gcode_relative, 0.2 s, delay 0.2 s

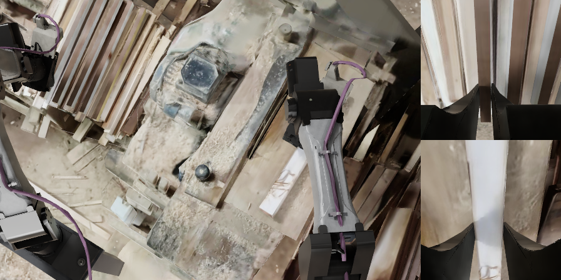R 437 -45 362, 28 -17 -95, -4 -99 16, 32. L 315 593 187, 47 9 -88, 17 -98 -1, 13. Camera 73 -29 1392, 25 15 -96, 52 -86 0

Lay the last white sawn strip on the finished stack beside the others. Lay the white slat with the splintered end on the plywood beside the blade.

T1 G91 G1 X0.4 Y0.2 Z0.0 A0.0 B0.0 C0.0 S0.0
T2 G91 G1 X-2.4 Y-2.7 Z-4.7 A-0.9 B0.6 C0.0 S0.0
